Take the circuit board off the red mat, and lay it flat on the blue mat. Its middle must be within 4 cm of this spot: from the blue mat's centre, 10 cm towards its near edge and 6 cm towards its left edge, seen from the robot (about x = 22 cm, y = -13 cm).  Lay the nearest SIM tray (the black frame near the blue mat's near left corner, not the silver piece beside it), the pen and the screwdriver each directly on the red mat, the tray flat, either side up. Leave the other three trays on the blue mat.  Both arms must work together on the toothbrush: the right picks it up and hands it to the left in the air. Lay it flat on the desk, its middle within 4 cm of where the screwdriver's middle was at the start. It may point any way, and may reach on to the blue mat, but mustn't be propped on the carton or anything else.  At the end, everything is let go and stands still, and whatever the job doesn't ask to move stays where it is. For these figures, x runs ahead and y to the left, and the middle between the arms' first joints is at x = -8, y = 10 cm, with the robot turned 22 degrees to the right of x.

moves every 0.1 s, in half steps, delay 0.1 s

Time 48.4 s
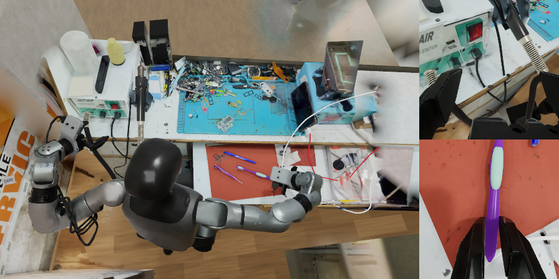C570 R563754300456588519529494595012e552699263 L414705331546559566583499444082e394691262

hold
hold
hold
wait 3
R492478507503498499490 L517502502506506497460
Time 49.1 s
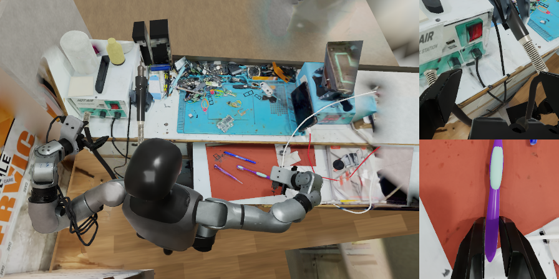C570 R564754300457588520530494595012e552698263 L414705331546559566583499444082e394692262

R483456511 L531504505511510492460
R458444523504492500490 L549506506516516488468
R441444539508488502490 L554508506516518486487
R432450543508486502490 L556508505518518487500
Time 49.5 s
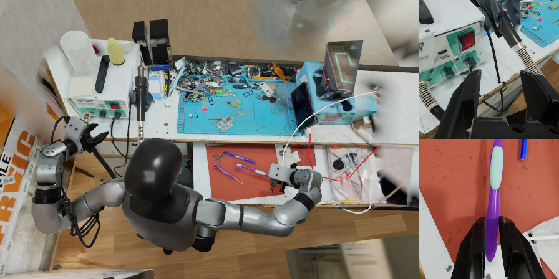C570 R561748302458589520529492595012e552691260 L419705332552552568579500439039e394696262

R428454541508488502490 L557510508516520488500
R427458538506488501490 L560510511516522488500
R424460536506488501490 L560510514516522488500
R448472525504492502490 L540508510511514492500
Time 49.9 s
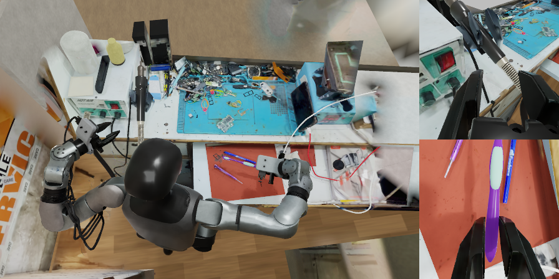C570 R549741308457588521522488597012e551682260 L428706334564539566572501430037e394702263

R448472522504492502490 L540508510509514491500
R440468527506490501490 L546508516509516491500
R425462530509488500490 L558506519513522489500
R448472522504490500490 L542508511508516493500
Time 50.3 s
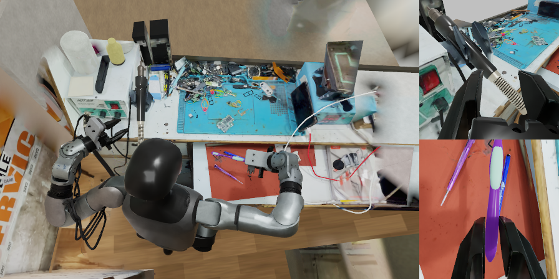C570 R539736313455587522518485597012e551679260 L435706337572530563565502424037e394707267

R447476519504490500490 L545508513506516494500
R439474522504490500490 L557508517507520495500
R424470523505488498490 L573508521511526492500
R449478516504492500490 L547510514506516494500
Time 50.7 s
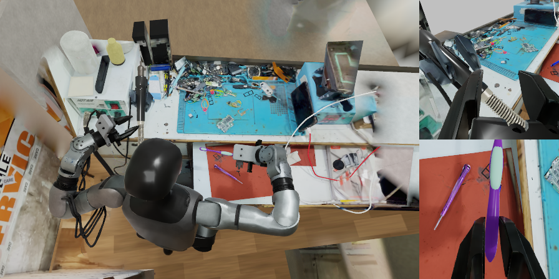C570 R529732317454586522514482597012e551680261 L444707340580524556557503418037e393709273

R450484514503492499490 L551512511502518496500
R443486517503490499490 L561510510503522499500
R423484525505486498490 L578510512505528498500
R456494510500492496490 L551512507503518499500
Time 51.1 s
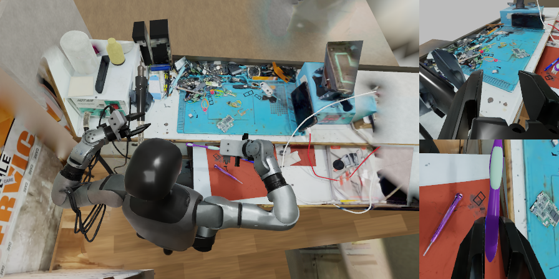C570 R517729322451584524509478597012e552685265 L454708343586520546546505412037e393710282

R484502500 L554516497498520504500e499478545
R503502495 L566514487497522510500e501466553
R499496497 L579510483499528511500
R498494499 L575516470495526513500
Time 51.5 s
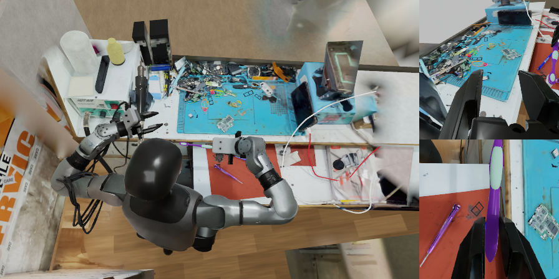C570 R514729322451585522508479597012e552688269 L464710343591523536535508407037e393706291

R500494500 L572524459494526520500
R500494500 L555522461494520520500
R499496502 L550526452491522525500
L552532446491522529500
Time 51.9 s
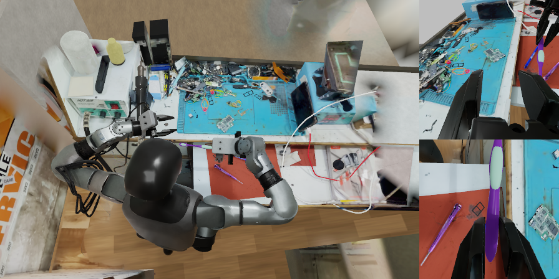C570 R514729322452585522506479598012e552688269 L476712338592532523520511403037e396700302

L538528454491518525500
L528542456488514527500
L524538463492512528500
L530528461498516526500
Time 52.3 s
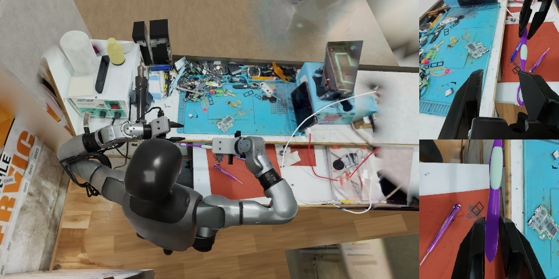C570 R513729322452585522506479597012e552688269 L483714331589544513509510401037e400699310

L514528474496510520500
L509524482498508517500
L513516489501506514500
L517512489502506513500
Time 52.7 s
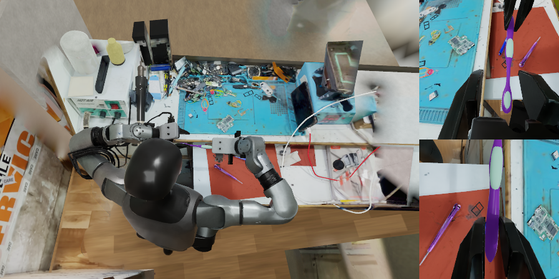C570 R513729322452585522506478597012e552688269 L487718326584554506501509400037e406700317

L512512490501506512500
L508510493502504510500
L507506495502504508500
L508504493502504508500
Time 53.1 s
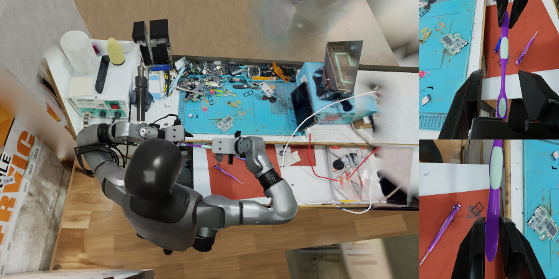C570 R513729322452585522506478597012e552688269 L489720325581559503497509400037e410700321

L510504494502504508500
L510504494503504506500
L505502498
hold
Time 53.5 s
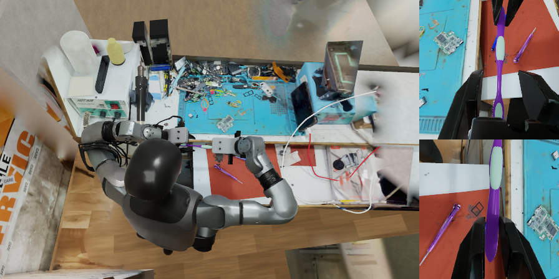C570 R513729322452585522506478597012e552688269 L490722324578562501495509401037e413700323

L502494501
L502492501
L502492501
L501494498
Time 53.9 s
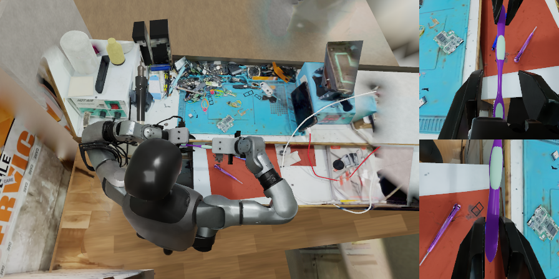C570 R513729322452585522506478597012e552688269 L490722324578562502495509401037e414700324

hold
hold
hold
hold
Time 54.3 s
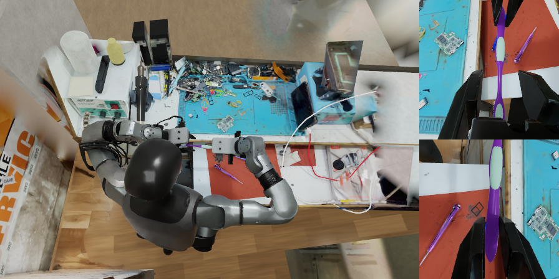C570 R513729322452585522506478597012e552688269 L491721324578562502494510401037e414699324

L513510500
L525516500500502500500
L527518501
L522516510502500501500
L519514508
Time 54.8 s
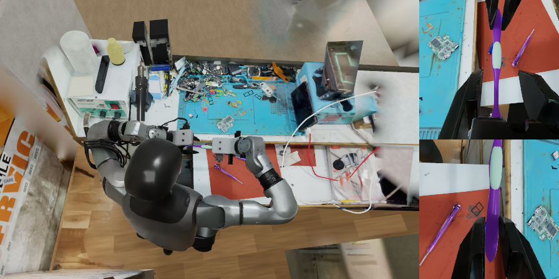C570 R513729322452585522506478597012e552688269 L494724322578562500492509401037e417701326

L517512507
L515510506502500501500
L512508507
L512508504
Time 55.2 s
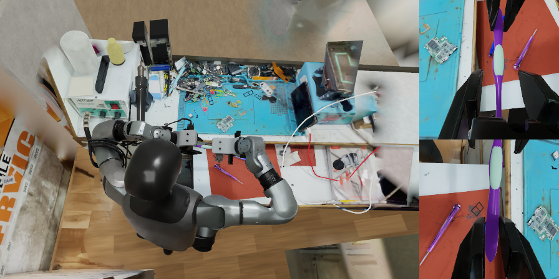C570 R513729322452585522506478597012e552688269 L497726323578563499492509401037e420703327

L512510504
L512508502
L509506505
L504502505
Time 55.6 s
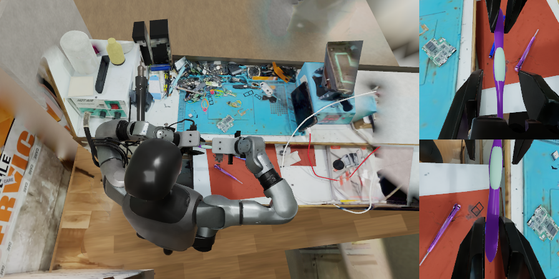C570 R513729322452585522506478597012e552688269 L499727323578563499491510401037e422704327

L503500504500500500471
L502500501500500500471
L502500501501500498484
hold
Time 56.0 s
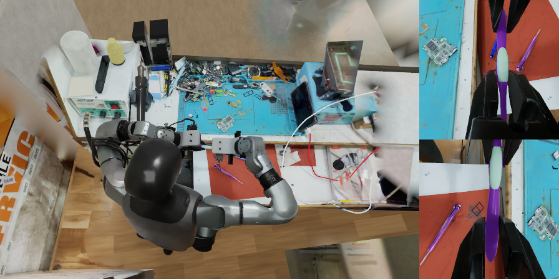C570 R513729322452585522506479598012e552688269 L499727323578563500492510401012e422704327

R500500500502500501504
hold
R500500500500500500490 L500500500500500500504
hold
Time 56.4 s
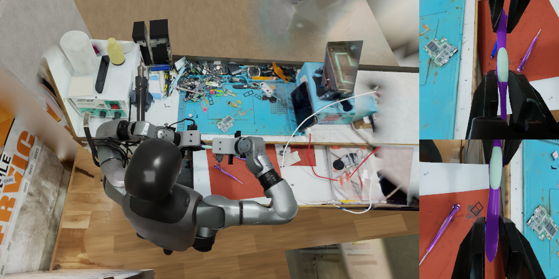C570 R513729322452585522506478597012e552688269 L499727324578563500492510401012e422704327

hold
hold
hold
R500500500500500500523
R500500500500500500523
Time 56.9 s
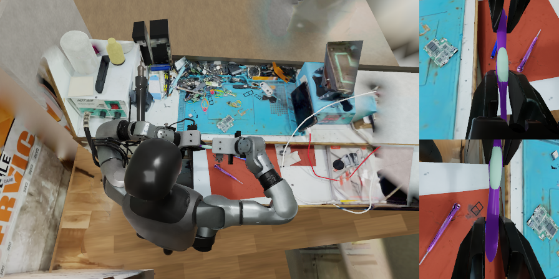C570 R514729322452585522506478597014e552688269 L499727324578563500492510401012e422704327

R500500500500500500518
hold
hold
hold
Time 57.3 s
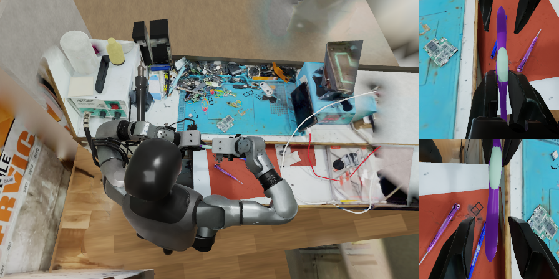C570 R514729322452585522506478597033e552687268 L499727324578563500492510401012e422704327

hold
R519480494
R538460488
R562458490 L498500504499494497500
R569468494 L495500509499488497500
R577476496 L492498511498486495500
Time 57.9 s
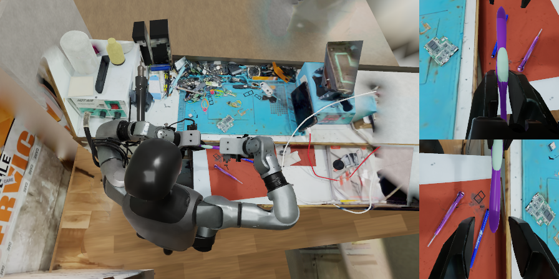C570 R521724320453586521506479598033e552683265 L499728324578563501494510401012e422705327

R556480498 L495496509500490496500
R530486500 L489496517500480491500
R509492500 L483496523499468488500
R503496499 L477498531498460487500
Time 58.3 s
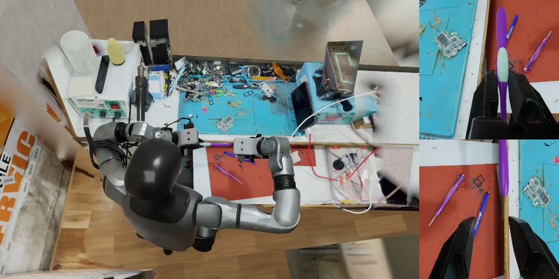C570 R529722320452585522505478597033e551681262 L497728327579561510505509401012e420706325

L479496532500458487500
L477498535502458488500
L477498535501458489500
L475500539500456491500
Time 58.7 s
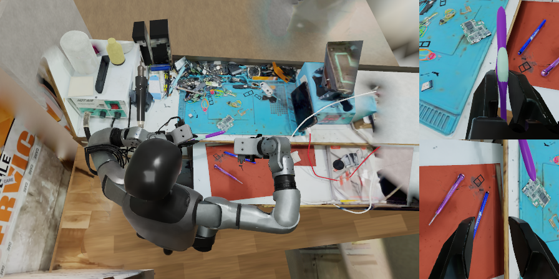C570 R530722320452585522506478597033e551681262 L492729333577556529530508405012e415710322

L473502538500456491500
L470506539500454496500
L469504540499456497500e504528488
L470508539498456499500e509528491
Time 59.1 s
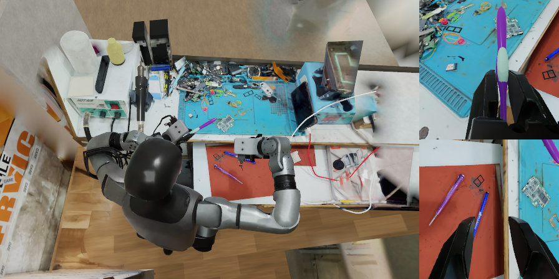C570 R530722320452585522506478597033e551680262 L488730339569553549555507417012e413713319

L467512541496454500500
L463512544496454503500
L463516539491456504500
L461520538490456506500
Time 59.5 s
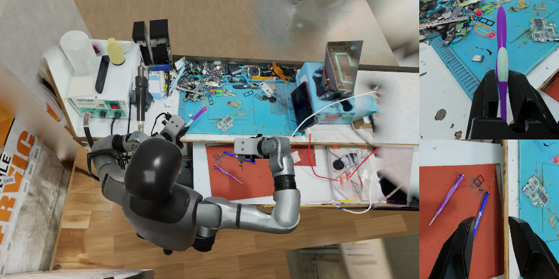C570 R530722320452585522506478597033e551680262 L482732347553554565575506434012e415717318

L461522538488456505500
L460520540488456505500
L460522540488458505500
L473514524491472504500
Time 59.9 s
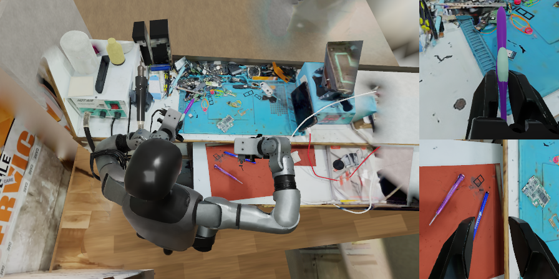C570 R530722320452585522506478597033e551680262 L475735354533560573590505456012e417719318

L477514522492478502500
L479512518493480501500
L478512520493480501500
L484508514495484502500
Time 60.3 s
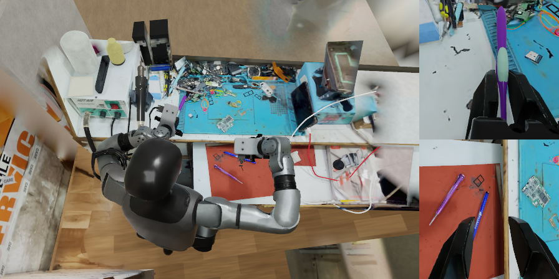C570 R530722320452585522506478597033e551680262 L471738358521565573595504469012e418719319

L487510511496488503500
L493508510497490501500
L494508508498492499500
L495506504
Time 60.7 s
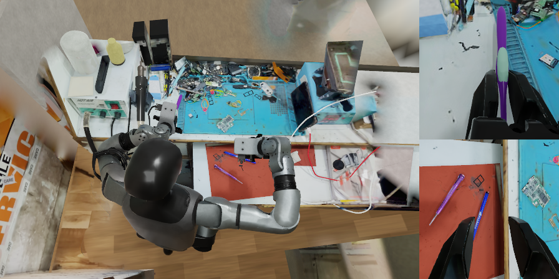C570 R530722320452585522506478597033e551680262 L469740359515567572597504476012e419720319

L496508503
L499510502
L499512502
L500508500
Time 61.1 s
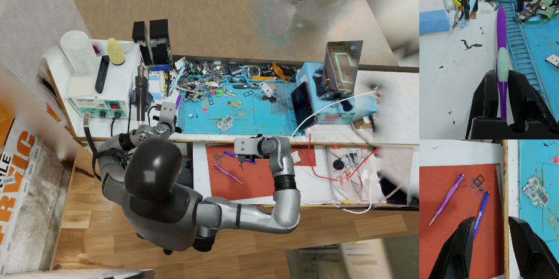C570 R530722320452585522506478597033e551680262 L468742360513568572598504478012e419720318

L500504500502500501518
Re497490501 L503502499502500501518
Re497490501 L501502498502500501512
hold
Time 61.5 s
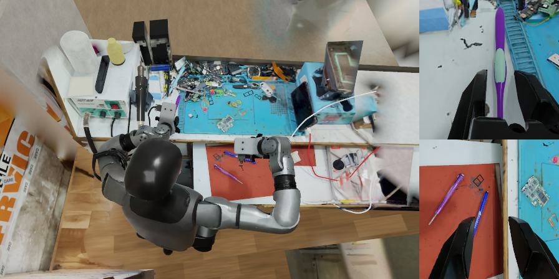C570 R530721320452585522506477597033e551680262 L468742360513567573598504479028e419721318

R499506497
hold
hold
hold
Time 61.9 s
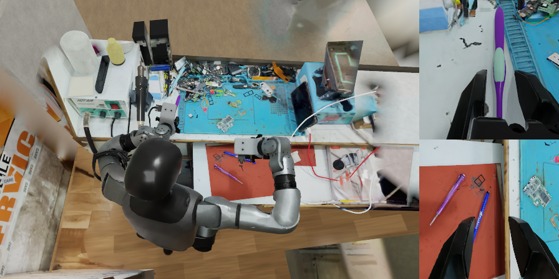C570 R530722320452585522506478597033e551679262 L468743360513567573598504478029e419721318

hold
L503480499
L507460499502504501500
L524442493509514496500
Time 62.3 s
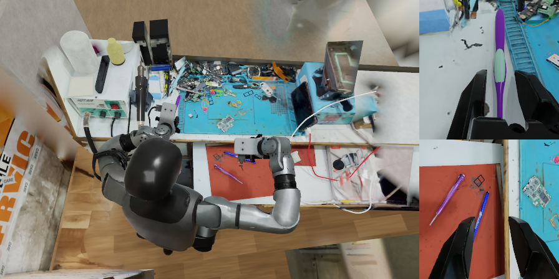C570 R530722320452585522506478597033e551679262 L468741360513566574598505478029e419720318

L537436486516522495500
L529456488514518496500
L514476494506510497500
L504494497
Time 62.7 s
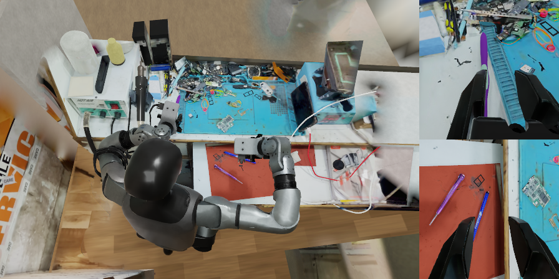C570 R530722320452585522506478597033e551679262 L473732359521560577595505470029e420718321

L503496499
hold
hold
hold
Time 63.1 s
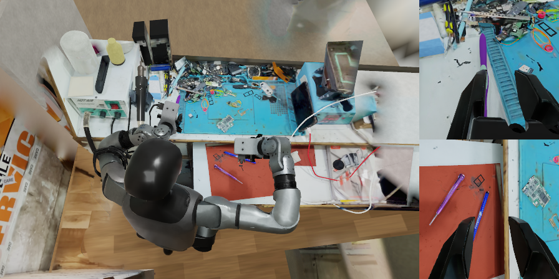C570 R530722320452585522506478597033e551679262 L473732358522560577595504469029e420717321

hold
hold
hold
hold
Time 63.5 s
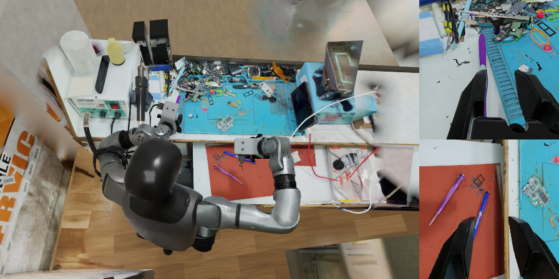C570 R530722320452585522506478597033e551679262 L473732358522560576595504469029e420717321

hold
hold
hold
hold
